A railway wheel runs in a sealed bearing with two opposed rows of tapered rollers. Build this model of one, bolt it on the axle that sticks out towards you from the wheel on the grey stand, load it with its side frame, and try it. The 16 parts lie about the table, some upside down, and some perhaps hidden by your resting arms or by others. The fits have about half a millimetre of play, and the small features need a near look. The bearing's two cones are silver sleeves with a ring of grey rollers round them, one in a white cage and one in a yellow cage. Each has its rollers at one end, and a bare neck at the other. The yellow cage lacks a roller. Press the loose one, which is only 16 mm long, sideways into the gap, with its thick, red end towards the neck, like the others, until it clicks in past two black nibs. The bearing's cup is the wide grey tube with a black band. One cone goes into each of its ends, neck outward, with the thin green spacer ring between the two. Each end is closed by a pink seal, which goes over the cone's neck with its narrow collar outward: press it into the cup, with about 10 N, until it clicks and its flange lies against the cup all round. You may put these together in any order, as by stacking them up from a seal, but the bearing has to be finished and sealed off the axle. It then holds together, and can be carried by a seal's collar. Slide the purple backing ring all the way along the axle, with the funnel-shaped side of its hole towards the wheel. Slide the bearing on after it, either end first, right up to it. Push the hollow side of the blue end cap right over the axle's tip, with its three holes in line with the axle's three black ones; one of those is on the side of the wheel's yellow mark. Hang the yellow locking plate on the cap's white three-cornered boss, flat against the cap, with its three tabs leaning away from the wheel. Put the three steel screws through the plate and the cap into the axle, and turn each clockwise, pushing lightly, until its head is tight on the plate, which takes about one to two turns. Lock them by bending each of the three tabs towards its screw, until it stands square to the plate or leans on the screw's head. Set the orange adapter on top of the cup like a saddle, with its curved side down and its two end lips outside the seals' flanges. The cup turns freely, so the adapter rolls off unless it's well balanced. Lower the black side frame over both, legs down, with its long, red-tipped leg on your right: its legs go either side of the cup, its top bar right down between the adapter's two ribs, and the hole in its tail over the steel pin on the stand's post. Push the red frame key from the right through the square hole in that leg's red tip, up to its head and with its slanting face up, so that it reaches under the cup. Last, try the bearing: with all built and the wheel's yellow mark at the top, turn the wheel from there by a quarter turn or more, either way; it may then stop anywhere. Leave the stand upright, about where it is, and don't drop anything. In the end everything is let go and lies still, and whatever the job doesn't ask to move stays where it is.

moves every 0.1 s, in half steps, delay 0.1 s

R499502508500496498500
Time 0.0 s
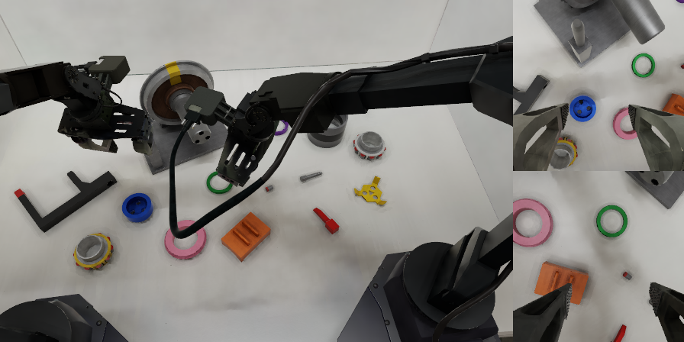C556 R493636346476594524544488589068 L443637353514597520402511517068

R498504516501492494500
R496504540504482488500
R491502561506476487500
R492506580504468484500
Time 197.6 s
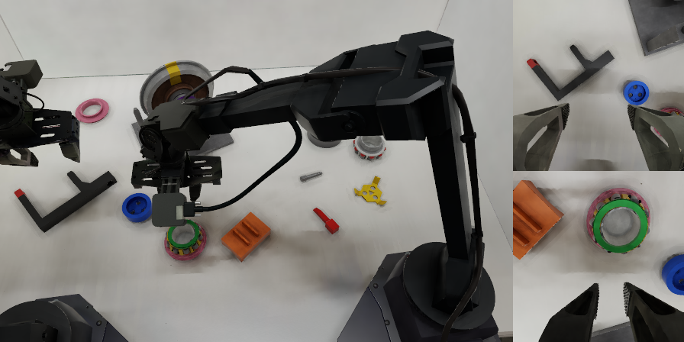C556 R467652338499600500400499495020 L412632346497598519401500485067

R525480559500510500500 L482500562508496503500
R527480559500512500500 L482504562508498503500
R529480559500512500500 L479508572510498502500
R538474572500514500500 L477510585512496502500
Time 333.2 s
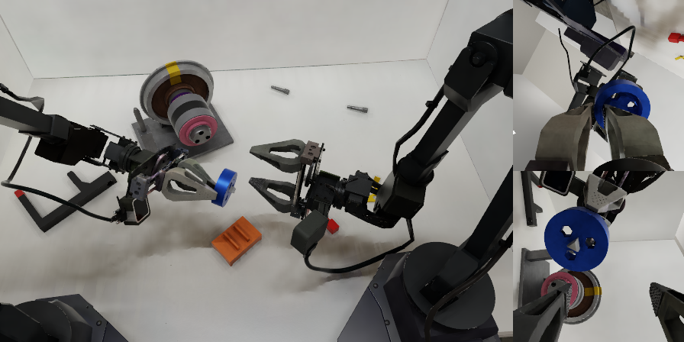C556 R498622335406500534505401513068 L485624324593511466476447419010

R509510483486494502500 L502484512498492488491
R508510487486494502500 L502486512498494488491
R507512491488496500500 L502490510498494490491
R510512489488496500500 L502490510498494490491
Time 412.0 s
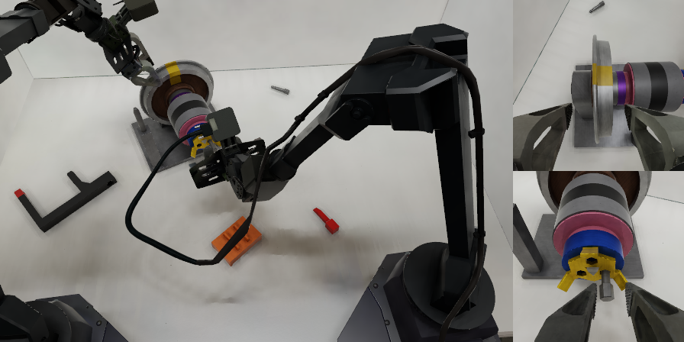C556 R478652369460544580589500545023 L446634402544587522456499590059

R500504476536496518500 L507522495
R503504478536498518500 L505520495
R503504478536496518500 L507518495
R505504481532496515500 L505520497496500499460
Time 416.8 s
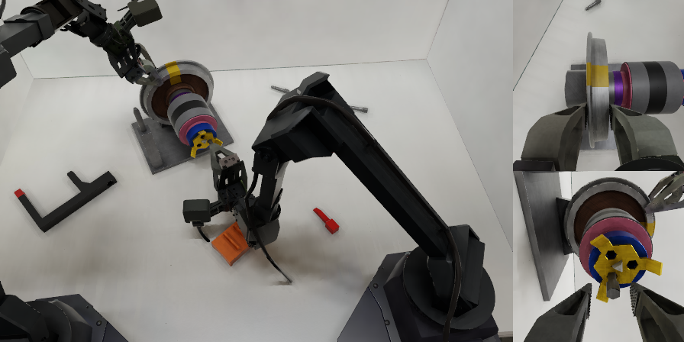C556 R477654368453500588504400502032 L447636402545587520457502590023

L495504503
L497504504
L495504503
L497504504
L499502504
R502500500500500500468 L497502504
R500500500500500500468 L497504504
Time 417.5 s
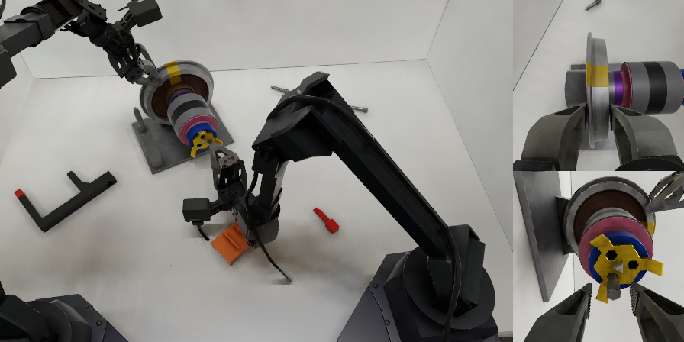C556 R477654368453500588504400502018 L447636402545587520457502590023

R500500500500500500482 L499502504
R500500500500500500490 L497502504
R500500500500500500490 L497502504
R502500500500500500490 L497502504
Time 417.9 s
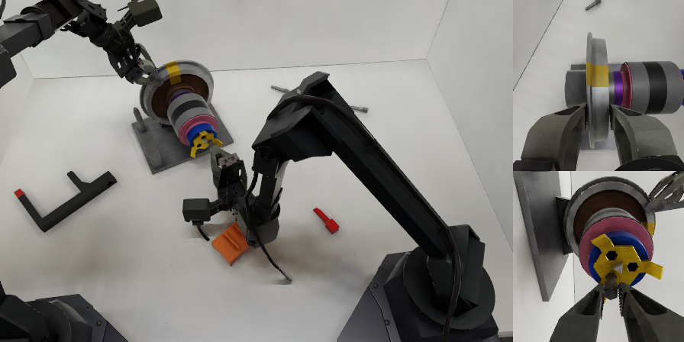C556 R477654368453500588504400502011 L447636402545587520457502590023

R502498500 L497502504
R502494500 L495504503
R500494500 L497504504
R500494500 L495504503
R502494500 L497504504
R500494500 L497502504
R499494506 L499502504
R496496512 L497504504
R494496513 L495504503
R491496519 L499502504
R491496517 L497502504
R493496517 L497502504
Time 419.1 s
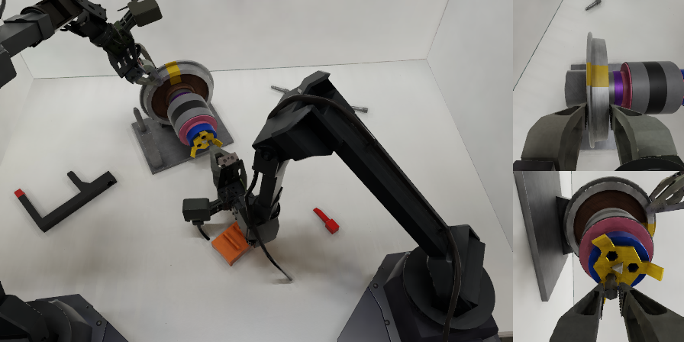C556 R477654369453500588503400501011 L447636402545587520456502590023

R493496517 L497502504
R493494517 L499504504
R493494517 L497502504
R494494515 L497502504
R493494517 L497502504
R492494515 L497504504
R493496517 L497504504
R493494517
R494494515
R493494517 L497502504
R493494517 L497502504
R492494515 L499502504
R494494515 L495504503
R493494517
R496494514 L499502504
R498494510 L497502504
R498496510479500543490 L495504503
R499496508459498583490 L497504504
R497496508448498603490 L495504503
R498496510445498607490 L499502504
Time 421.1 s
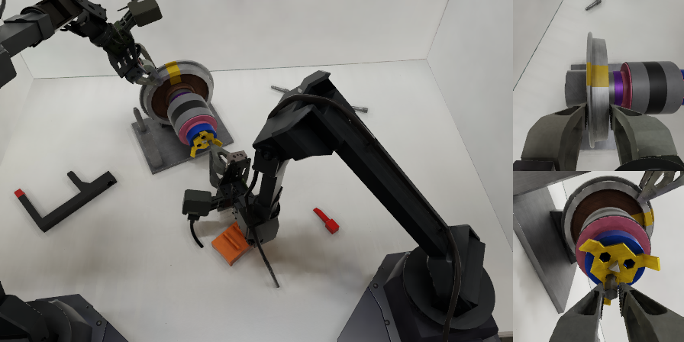C556 R477653369453499588541411521012 L447636402545587520456502590023

R499496508445498607490 L499502504
R499498506445496607490 L497504504
R499498506445496607490 L497504504
R499498506445496607490 L498504502
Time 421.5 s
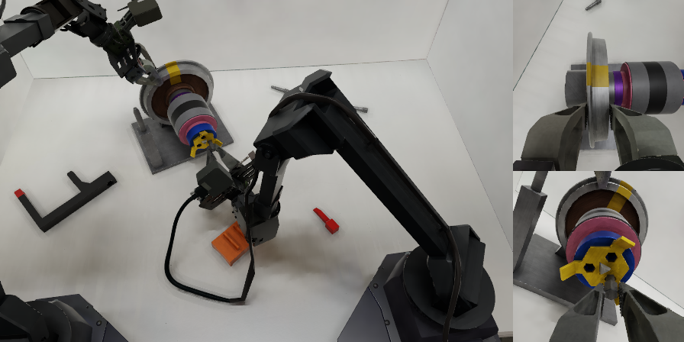C556 R477653369453498588582461542011 L447636402545587520456502590023

R499498506443496607490 L497502504
R497500504446496605490 L497504504
R497500506466498564490
R497502510486500524490 L497504504
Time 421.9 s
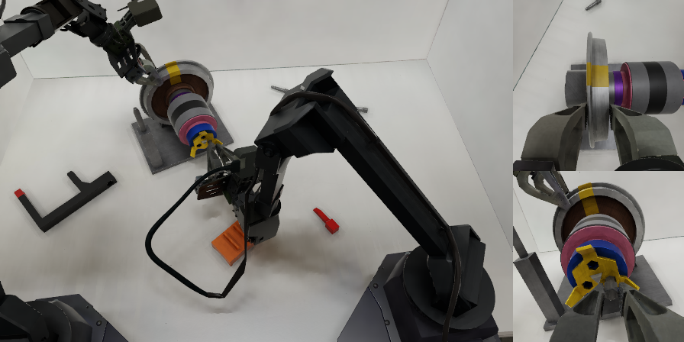C556 R476653369454498589583534544011 L447636402545587520456502590023

R499502508477500543490 L497502504
R497500506457498581490 L497502504
R497502506448496599490 L497502504
R499500506446496603490 L497502504
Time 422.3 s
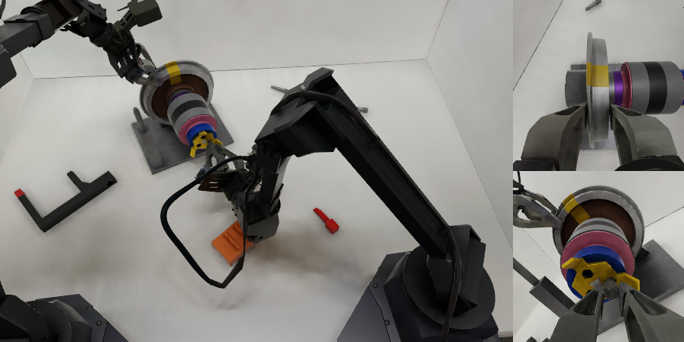C556 R476653370454499589562571533011 L447636402545587520456502590023

R497502504446496603490 L499502504
R497500504448496603490 L499502504
R500502502448496601490 L499502504
R498502502448496601490 L497502504
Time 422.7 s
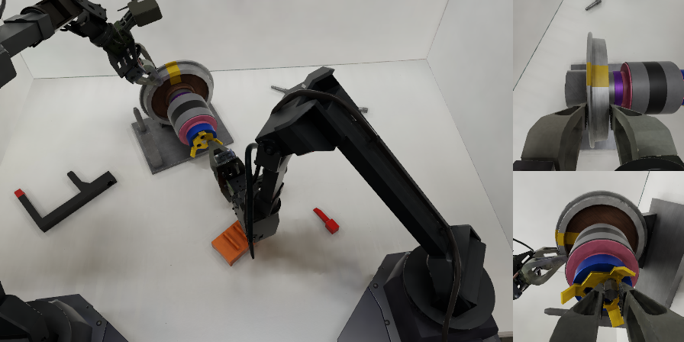C556 R476653370454499589499600500011 L447636402545587520456502590023

R498502500448496601490 L497502504
R498502500448496601490 L497502504
R498502500468498562490 L497502504
R498502500488500523490 L499504504
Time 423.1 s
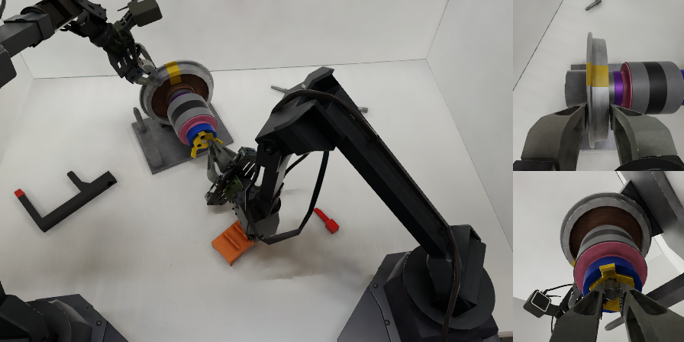C556 R476653370454500589438571467011 L447636402545587520456502590023

L497504504
hold
L500504502
L499502504
L495504503
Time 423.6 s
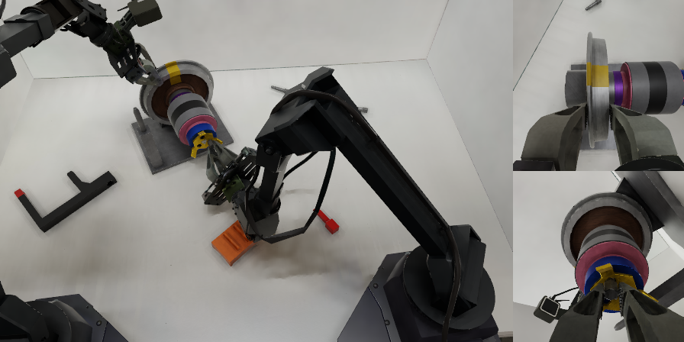C556 R476653370454500589437570467011 L447636402545587520456502590023

L499502504
L499504504
L497504504
L497502504
L499502504
L499502504
L498502502
L497504504
L497504504
R502500500 L497504504
R502502500500500500514
R500502500500498500509 L497502504
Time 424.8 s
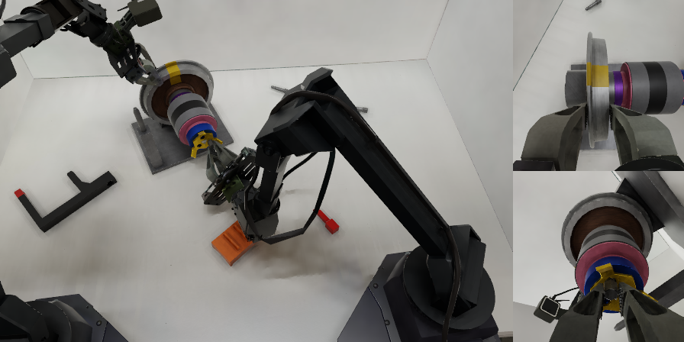C556 R476653370454500589437570467012 L447636402545587520456502590023

R500498500500500500506 L497502504
L497502504
L500504502
R502496500 L499504504
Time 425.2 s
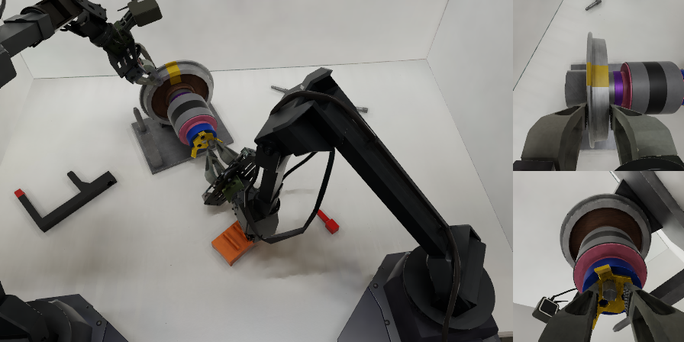C556 R476654370454501589437570467020 L447636402545587520456502590023

R503498494 L497504504
R506498489 L497504504
R509498483 L497502504
R507498479 L497504504
R508500477 L497504504
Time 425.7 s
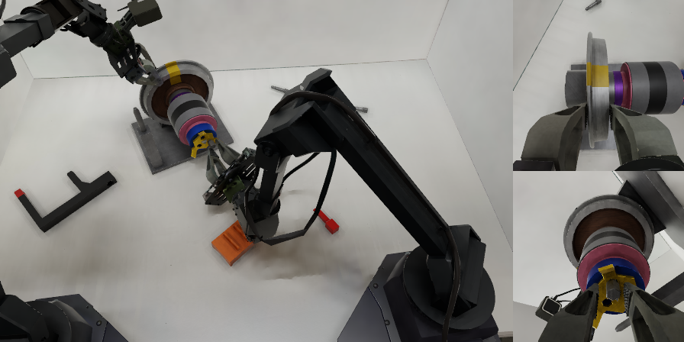C556 R477653370455500589436570468020 L447636402545587520456502590023

R505500483
R502500488 L495504503
R501500492 L497502504
R501498492 L497504504
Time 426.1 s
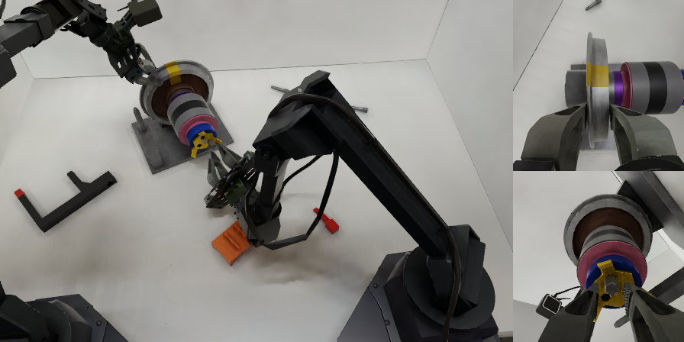C556 R477653369455500589437570468020 L447636402545587520456502590023

R501498494 L497504504
R499498494 L495504503
R499496496 L497502504
R500496498 L497504504
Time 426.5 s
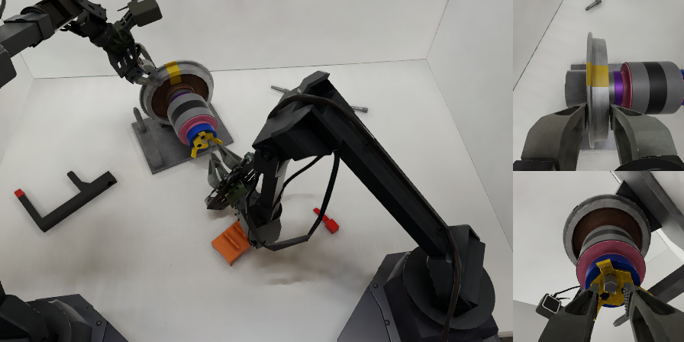C556 R478654368455500589437570468020 L447636402545587520456502590023

L497504504
R500494502 L497502504
L497504504
L497502504
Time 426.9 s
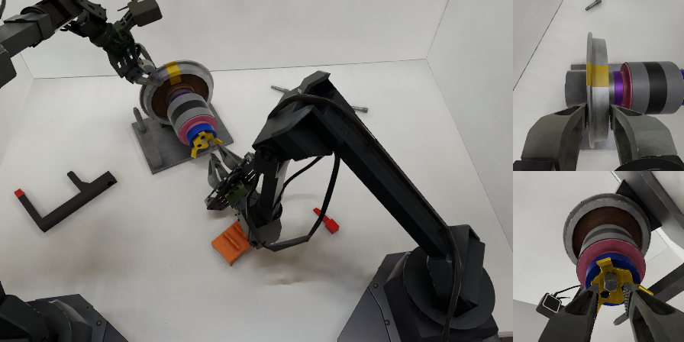C556 R478653368455500589436570468020 L447636402545587520456502590023

L497502504
L497504504
L495504503
L497504504
L499502504
L497502504
L499502504
L497502504
L497504504
R502502500520500463500 L497504504
R500502500540502425500 L497502504
R500500500551502405500 L497502504
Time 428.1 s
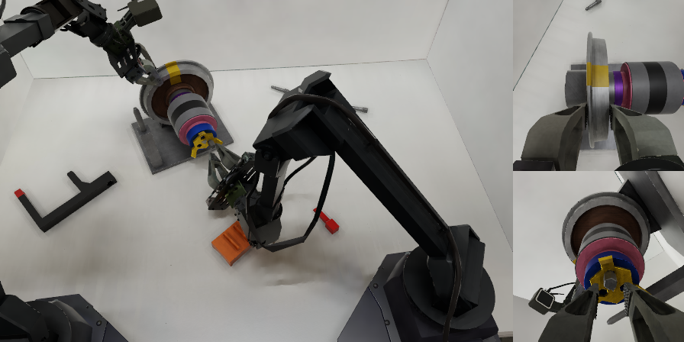C556 R477653367454500589448581473020 L447636402545587520456502590023

R502502500552504399500 L495504503
R504502501552504399500 L497504504
R504502503552504399500
R502500502552504399500 L499504504
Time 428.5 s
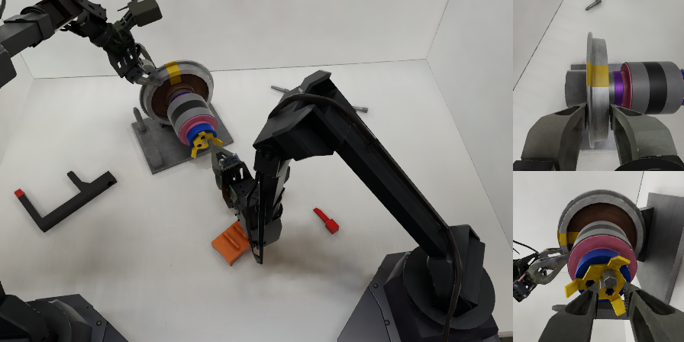C556 R477653367454499589509599506020 L447636402545587520456502590023

R504502503552504399500 L497502504
R502502500552504401500 L499502504
R504502503552504401500 L497504504
R502500500552504401500 L497504504
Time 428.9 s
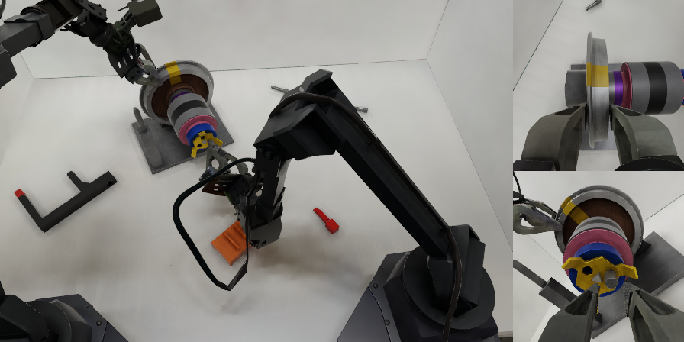C556 R477653367453499588567565536020 L447636402545587520456502590023

R502500502552504401500 L495504503
R502500500552504401500
R504500503552504401500 L497504504
R502500500552504401500 L497502504
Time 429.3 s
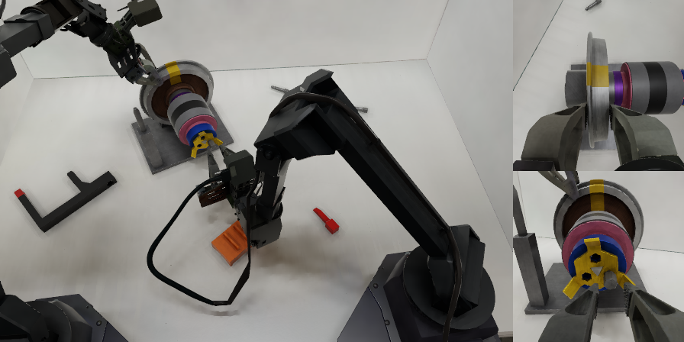C556 R478653368453499588588487546020 L447636402545587520456502590023

R502500500551504403500 L497504504
R500500500551504403500 L497504504
R500500500551504403500 L497502504
R500502498551504403500 L499502504
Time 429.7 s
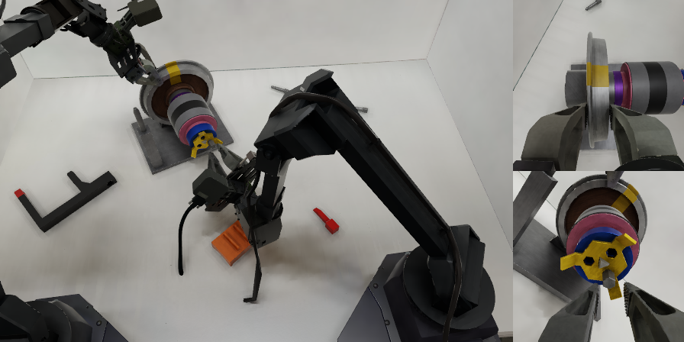C556 R478653368453499588562429532020 L447636402545587520456502590023

R498502498549504402500 L499502504
R498502498549504402500 L497504504
R497504495549502402500
R493502503531500442500 L497504504
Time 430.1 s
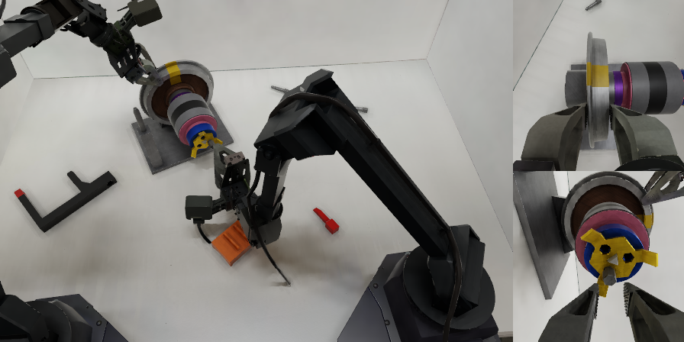C556 R479653368454500589502400501020 L447636402545587520456502590023

R491504509511498479500 L499502504
R490506511 L497502504
R491504517 L497504504
R491506519 L497504504
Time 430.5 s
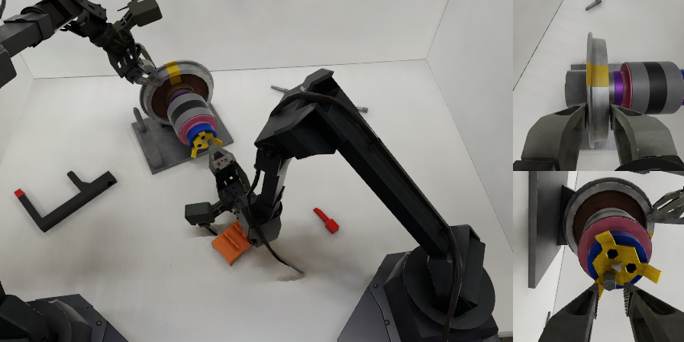C556 R477653368452500588484402491020 L447636402545587520456502590023

R493506517 L497504504
R494506511
R495506505 L497504504
R495506503 L497502504
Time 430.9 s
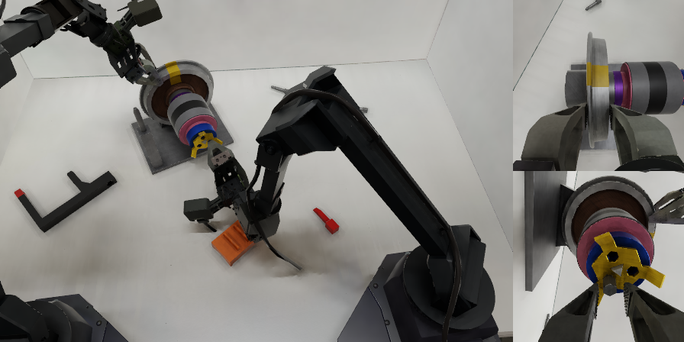C556 R477652370453500588484402492020 L447636402545587520456502590023

R497508504 L497502504
R497506504 L497502504
R500508502 L497504504
R500506502
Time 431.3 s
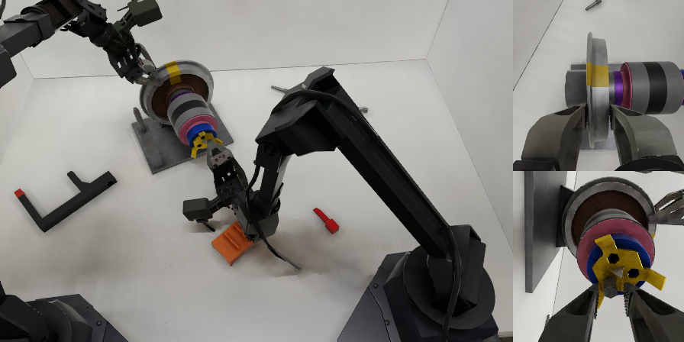C556 R476653370453500588484402491020 L447636402545587520456502590023

L497504504
L497504504
L497502504
L497502504
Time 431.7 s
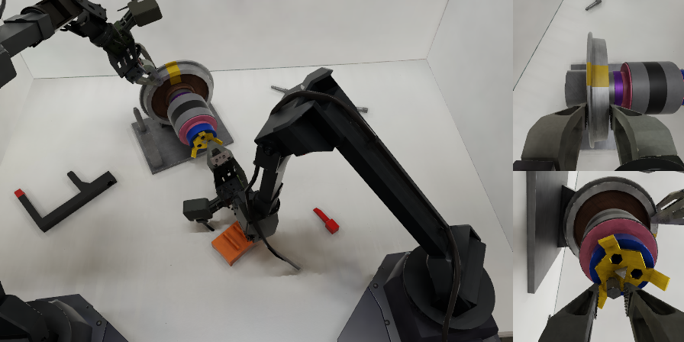C556 R476653371453500588485401492020 L447636402545587520456502590023

L499502504
L499504504
L497504504
L500504502
L497504504
L497504504
L497504504
L497502504
L499502504
L499502504
L497504504
L497504504
R498500498502498500480 L497504504
R500500500502500500480
R500502500500500500489 L497502504
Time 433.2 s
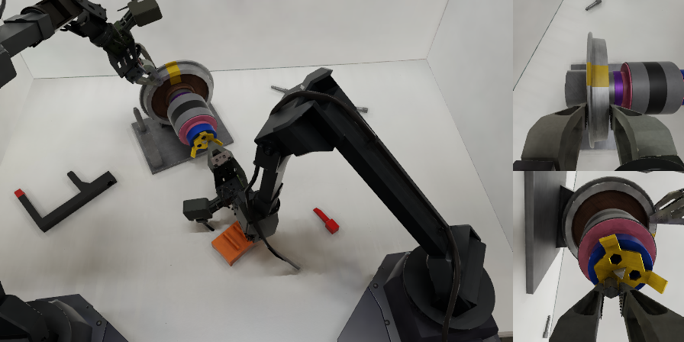C556 R476653371452499588485401491012 L447636402545587520456502590023

R500502500500500500490 L497504504
R500502500500500500490 L499502504
R500502502 L499504504
R499502504 L497504504
R499502504481498533490
R499502504463498569490 L500504502
R498500502454496588490 L499504504
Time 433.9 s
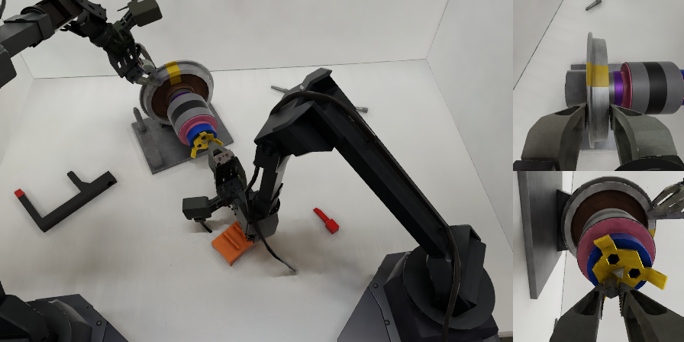C556 R476653371452499588500400498011 L447636402545587520456502590023

R499500504452496590490 L497502504
R498500502452496590490 L499502504
R500500502452496590490 L499502504
R500500502452496590490 L497502504
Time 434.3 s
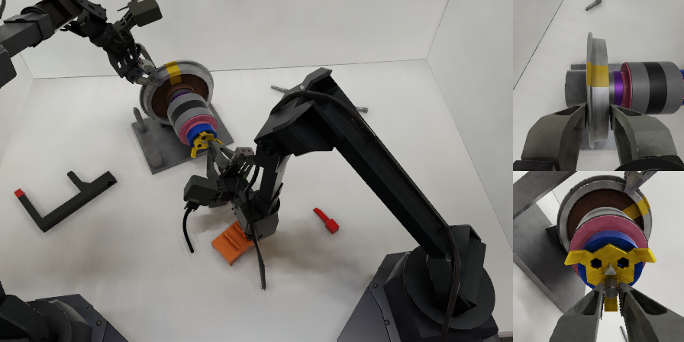C556 R476653371453498588561427531011 L447636402545587520456502590023

R500500502452496590490 L497502504
R500498502452496590490 L497502504
R500498502452496590490 L500504502
R502498502452496590490 L497504504
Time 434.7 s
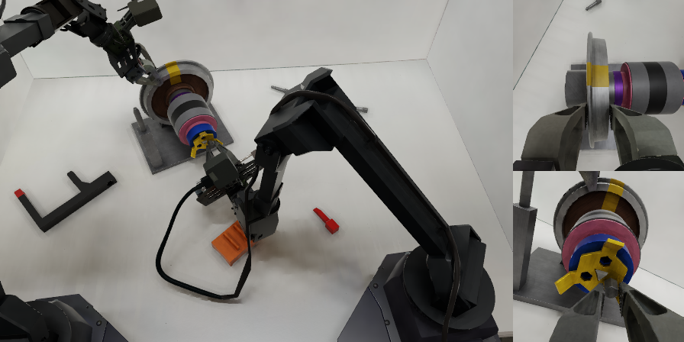C556 R476654371453498588588487546011 L447636402545587520456502590023

R504498503452496590490 L497504504
R501498504470498554490 L497504504
R499500504489498519490 L499502504
R501500504480498535490 L495502503
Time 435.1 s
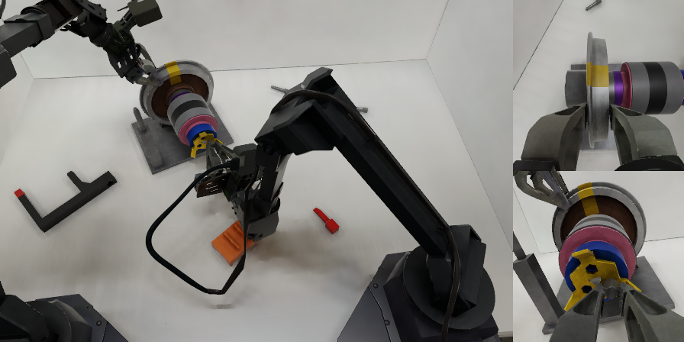C556 R476654371453498588584530545011 L447636402545587520456502590023

R501500504463498569490 L495504503
R501500504455496586490 L499502504
R501500504452496588490 L497504504
R502502502453496586490 L497504504
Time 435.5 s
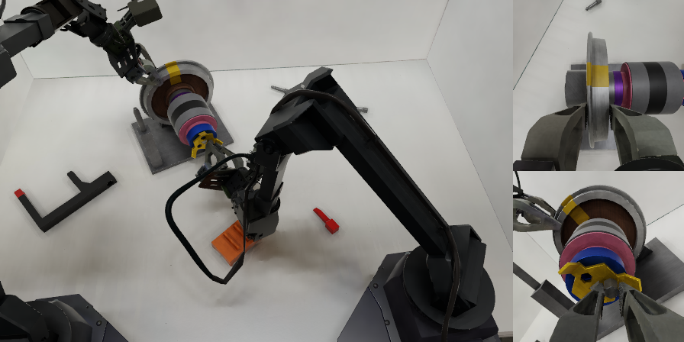C556 R476654371453498588554579530011 L447636402545587520456502590023

R502502502453496586490 L499504504
R503500505453496586490 L497504504
R504502503453496586490 L497504504
R502502502453496586490 L497504504
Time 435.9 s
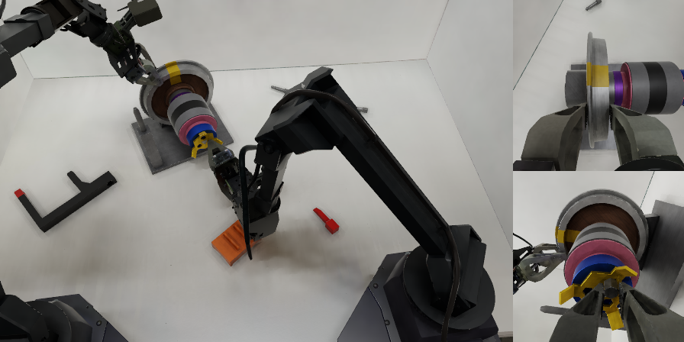C556 R475653371453498588505600504011 L447636402545587520456502590023

R502502502455496586490 L497504504
R502504502453496586490 L499504504
R502504502453496586490 L497504504
R502502502472498550490
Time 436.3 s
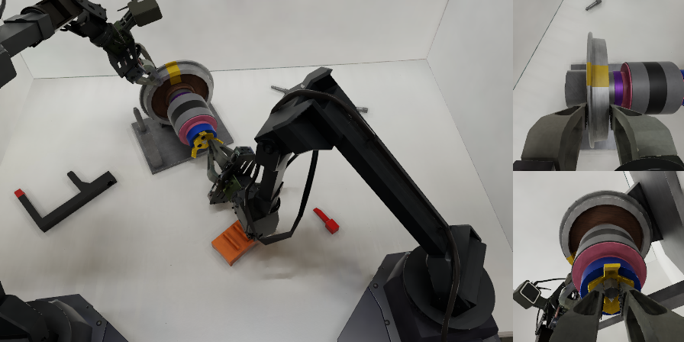C556 R475653371453498588442576470011 L447636402545587520456502590023

R504504503489500517490 L497504504
R502504502 L497504504
L495504503
R502504502 L497502504
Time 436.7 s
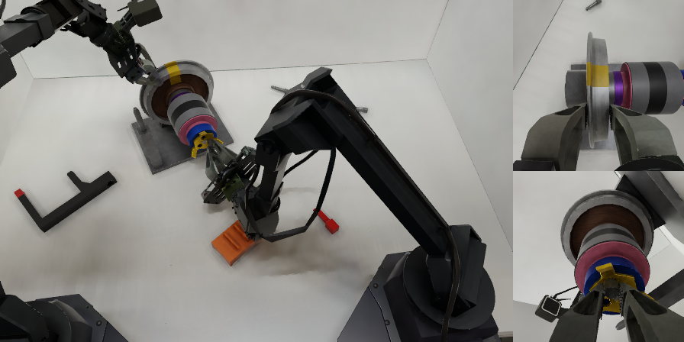C556 R475653371453499588435569467011 L447636402545587520456502590023

L499502504
L497502504
R502504500 L499504504
L497504504
L495504503
